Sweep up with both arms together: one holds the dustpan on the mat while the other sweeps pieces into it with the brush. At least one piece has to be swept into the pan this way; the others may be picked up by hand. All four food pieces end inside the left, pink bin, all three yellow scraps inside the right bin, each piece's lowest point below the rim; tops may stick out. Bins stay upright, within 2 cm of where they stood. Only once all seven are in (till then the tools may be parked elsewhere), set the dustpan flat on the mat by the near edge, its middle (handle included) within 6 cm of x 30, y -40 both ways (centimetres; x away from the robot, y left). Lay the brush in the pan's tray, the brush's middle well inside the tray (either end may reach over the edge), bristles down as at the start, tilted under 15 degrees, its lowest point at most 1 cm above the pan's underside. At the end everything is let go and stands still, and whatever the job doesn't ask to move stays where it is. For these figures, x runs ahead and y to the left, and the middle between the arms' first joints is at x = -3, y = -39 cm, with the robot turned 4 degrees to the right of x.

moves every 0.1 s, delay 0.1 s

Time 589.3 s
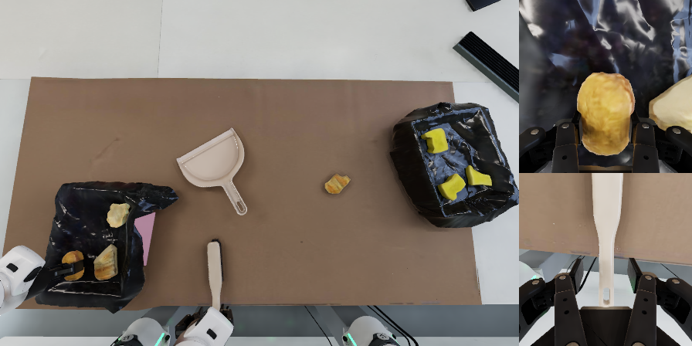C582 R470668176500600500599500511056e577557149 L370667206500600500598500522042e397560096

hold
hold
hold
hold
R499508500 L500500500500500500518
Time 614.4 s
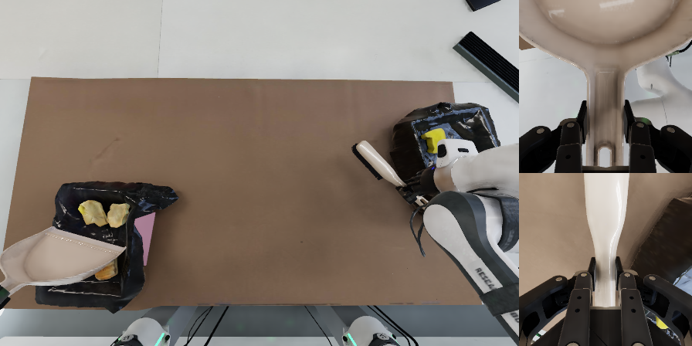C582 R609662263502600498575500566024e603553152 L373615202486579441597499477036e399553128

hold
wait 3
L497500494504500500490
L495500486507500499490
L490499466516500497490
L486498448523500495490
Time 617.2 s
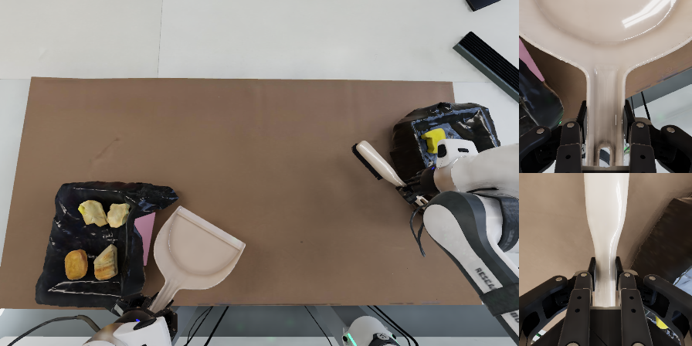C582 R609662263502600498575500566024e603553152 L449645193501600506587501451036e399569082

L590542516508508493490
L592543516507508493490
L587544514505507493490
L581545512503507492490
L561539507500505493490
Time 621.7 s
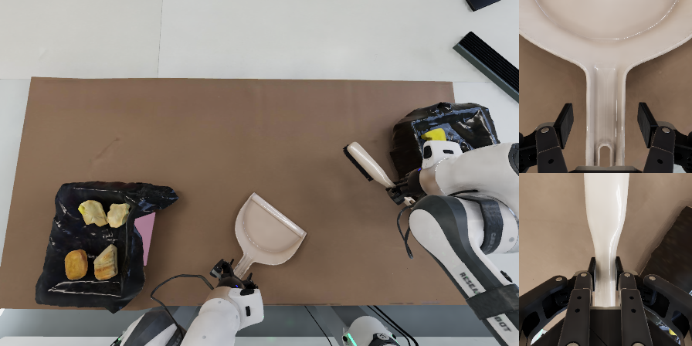C582 R596664260503600497576500565024e601553151 L488677201514597518581499441067e410555113

R423502441501502500490 L487458495498499502500
R424501439 L481436495497498502500
R426500439502503501490 L467427513496496502500
R427502440502503501490 L455428531497494502500
R427503441502503502490 L443442549496493502500
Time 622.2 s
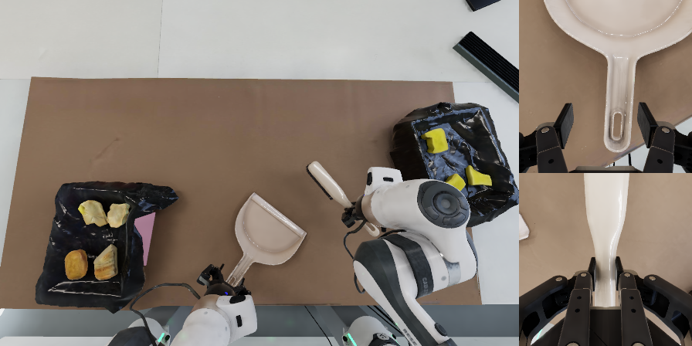C582 R565666243505600497577499563024e598552143 L479658203510598516585500447067e406557104

R426504442501504502490 L437455561495492503500
R427504443501504503490 L439466565494492503500
R427504445500504503490 L443470566493493502500
R432504448500504503490 L460479553493495501500
R437504452500503502490 L474486542493498501500
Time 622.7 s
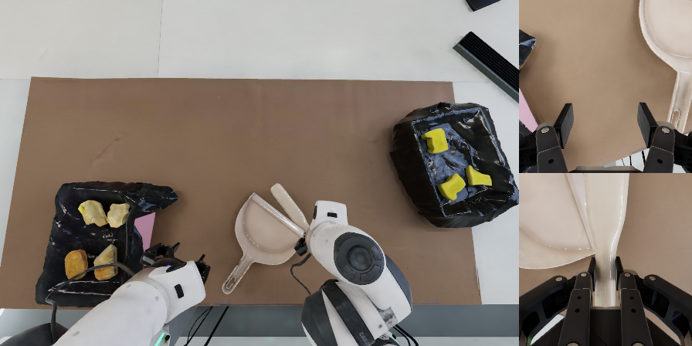C582 R535668225504600498579498561024e595551139 L454641224505599516592502460067e406558102

R453504463500503502490 L490496527494501501500
R466505473499503502490 L499501516495503500500
R482505485498502502490 L503504509495504500500
R492504492498502502490 L502504506496504500500
R496503496498502503490 L502503506496504500500
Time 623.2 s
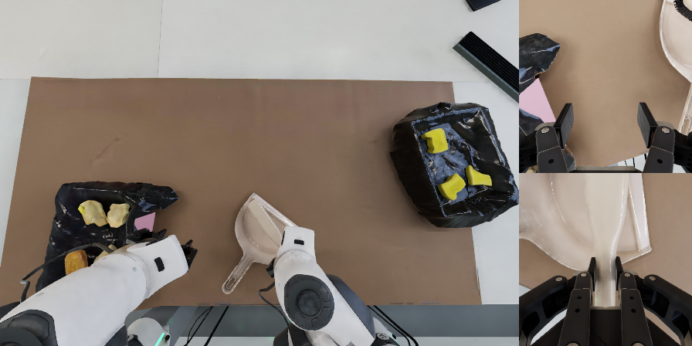C582 R522669216505600499580497560024e593552137 L451639229504599514593502462067e407556108

R496502497498502503490 L502503506496504500500
R497502496498502502490 L501503507497503500500
R498502496498501502490 L501503506
R499502497 L501502504
R499501498 L502501501
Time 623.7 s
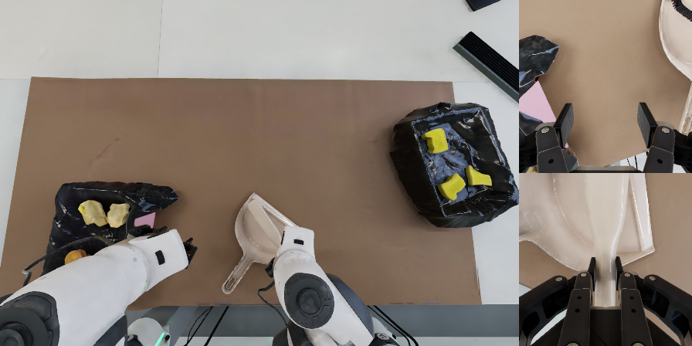C582 R521669215503600498581499558024e592552137 L451640231504599511591500460067e407555111

L502500499
L501499498
L500499497
L499499498
L498499498
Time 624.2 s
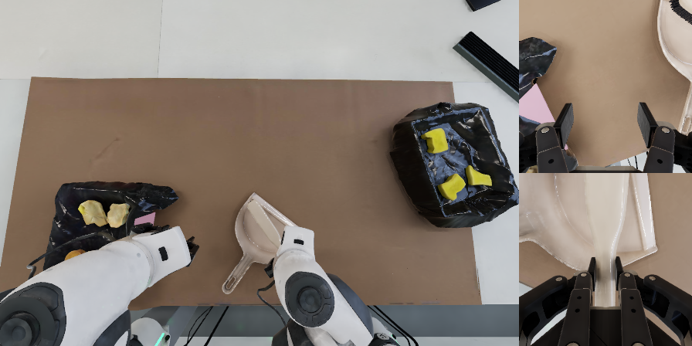C582 R521670215502600498581499558024e592552137 L452640231504599510591500459067e408555113

L498499498
L498499498
L499499498
L499499498
L499499498
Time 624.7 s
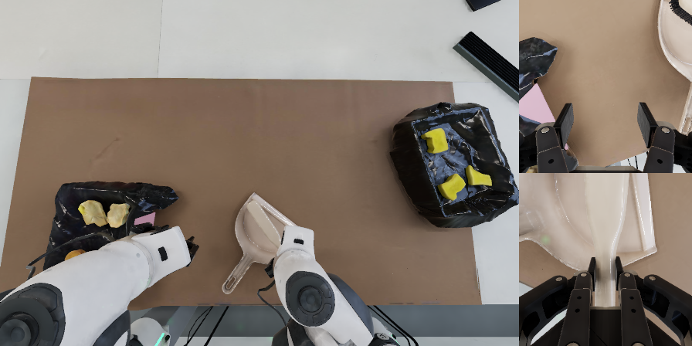C582 R521670215502600498581499559024e592552137 L452640231504599510591500459067e408555112

L499500498
L499501498
L499502498
L499502499
hold
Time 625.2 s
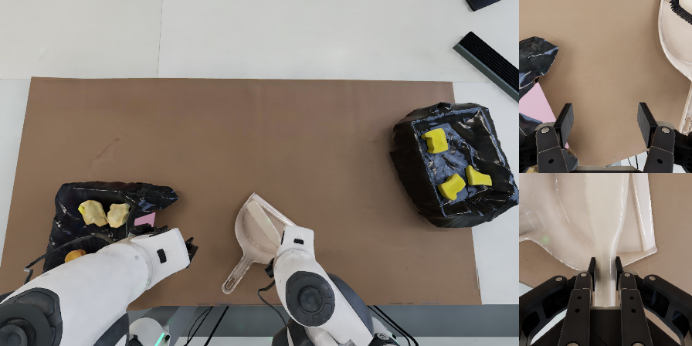C582 R521670215502600498581500559024e592552138 L451640230504599511591501459067e408555112

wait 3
R501505499
R501510499
R501516499
R500520500
R500522500
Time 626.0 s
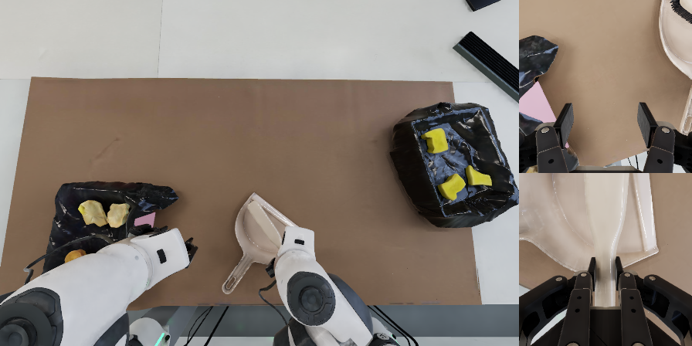C582 R522673214502600498581500559024e592552138 L451640230504599511591501459067e408555111

R499523501
R499520501
R499517502
R500512503
R500508503
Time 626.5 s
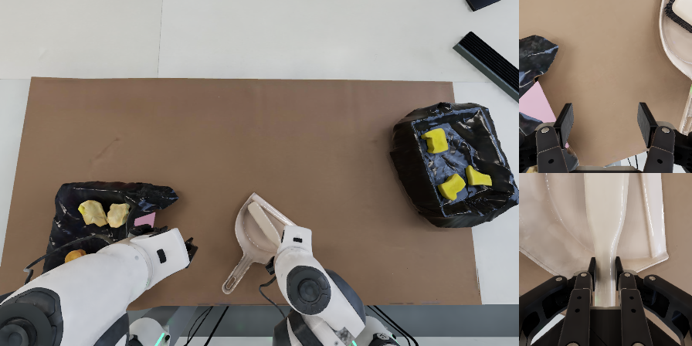C582 R521679214501600497581501559024e591552141 L451640230504599511591501460067e408555111

R501506503
R501505503
R501505503
R501505503
R501505503500500498519
R501505503500500498519
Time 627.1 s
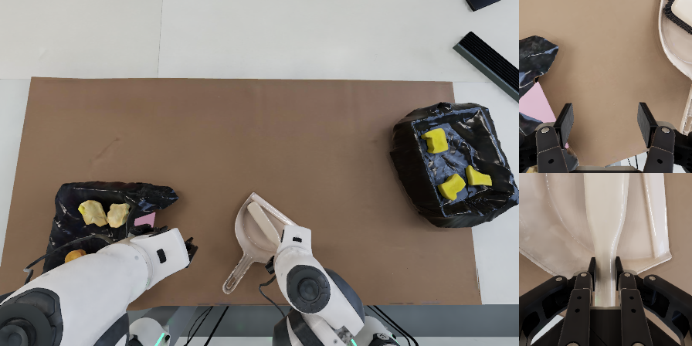C582 R521680214501600497581501559024e590552142 L451640231504599511591501460067e408555111

R501504502500501498519
R500502502500501499511
R498491502
R498481502
R499463502
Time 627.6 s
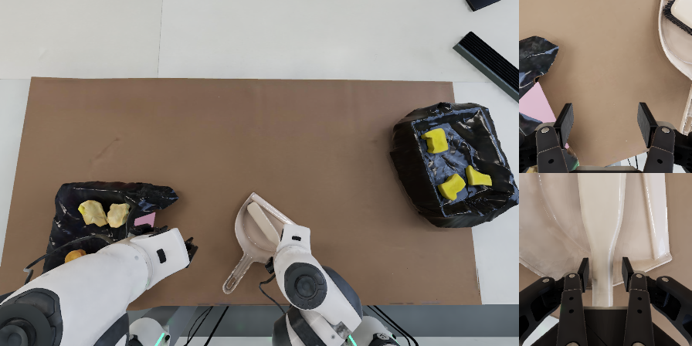C582 R521681215502600497581500559042e590552143 L451640231504599511591501460067e408555111

R502448500
R513435500
R523428500
R544428502
R560432504
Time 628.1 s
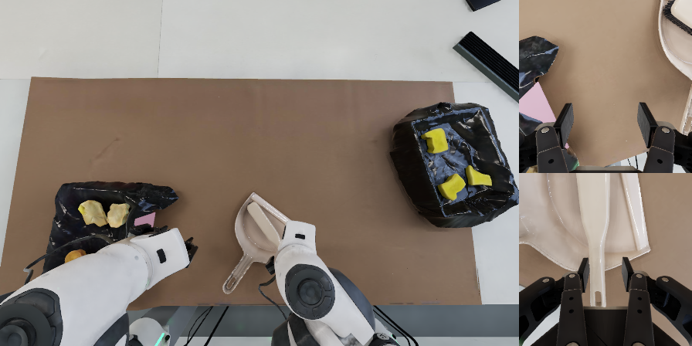C582 R528661220505600498582497558042e594552135 L451640231504599511591501460067e408555111

R567438504499499503500
R566444503498499504500
R550457497498498504500
R535468493498498504500
R517480490499498504500
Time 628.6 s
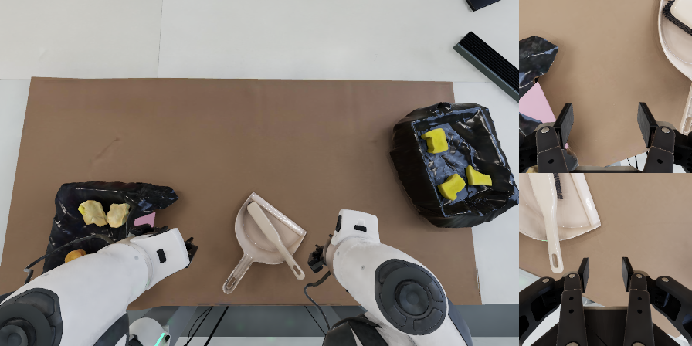C582 R548646225506600498582496557042e600551125 L451640231504599511591501460067e408555111

R506487488498497504500
R502491487498497504500
R501492486498497504500
R501492487498497504500
R501492487498497504500
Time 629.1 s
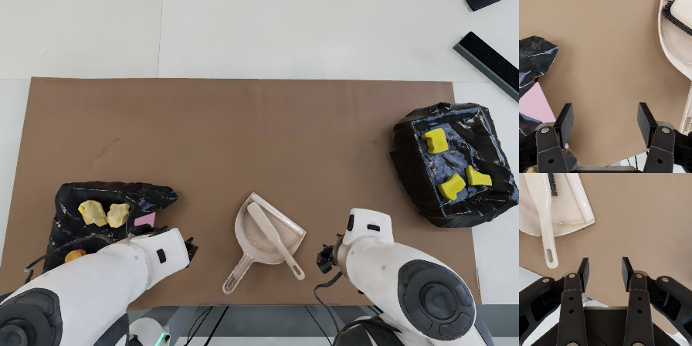C582 R550645225505600498582497557042e601551122 L451640231504599511591501460067e408555111

R500492488499498504500
R500493490
R500497492
R500500494
R499502497
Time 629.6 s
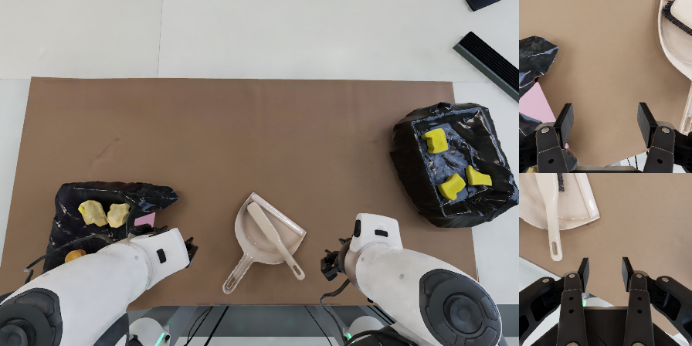C582 R550642222502600498581500559042e602552120 L451640231504599511591501460067e408555111

R499503500
R498502502
R499501503
R498501504
R498501504
R498501504
R498501503
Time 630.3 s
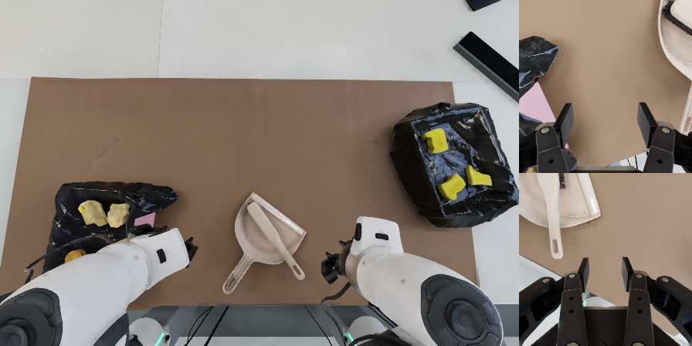C582 R550643222502600498581500559042e603552119 L451640231504599511591501460067e408555111

R499501502
R499501502
R499501502
R499501502
R499501502
R499501502
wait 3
